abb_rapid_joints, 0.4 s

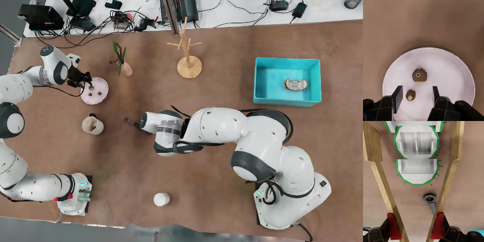R joints 35 29 28 -111 -28 98 -12, 279 -165 96, -1 -60 -80, 100 1 -2, 73. L joints -6 25 5 -117 -3 139 -23, 591 530 71, -2 -1 -100, 43 -90 0, 49. Camera 31 -244 1247, 27 15 -95, 4 -99 -14
T_ROB_R: MoveAbsJ [35.0,28.8,28.4,-110.7,-28.1,97.7,-11.8], vmax, fine, tool0;
T_ROB_R: g_MoveTo 73.2;
T_ROB_L: MoveAbsJ [-5.9,24.5,4.9,-116.6,-2.8,138.9,-23.0], vmax, fine, tool0;
T_ROB_L: g_MoveTo 49.0;

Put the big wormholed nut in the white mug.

T_ROB_R: MoveAbsJ [34.5,27.3,28.5,-112.8,-28.4,99.2,-11.1], vmax, fine, tool0;
T_ROB_L: MoveAbsJ [-6.5,26.1,5.7,-116.4,-2.3,141.7,-25.2], vmax, fine, tool0;
T_ROB_L: g_MoveTo 48.3;
